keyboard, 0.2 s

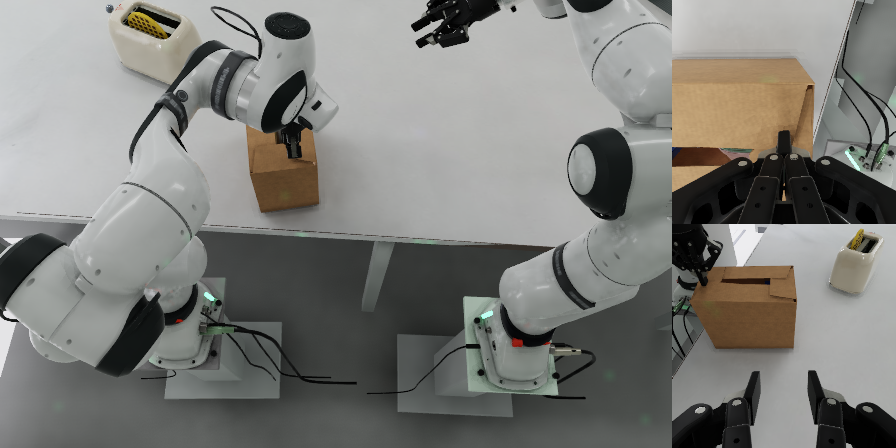R 185 812 801, -81 58 -12, -14 0 99, 42. L -82 916 576, -4 100 -2, 13 -1 -99, 0. Camera 1129, 1 91 41, 100 -1 0

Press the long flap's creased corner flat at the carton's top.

L> a1 f5 s1
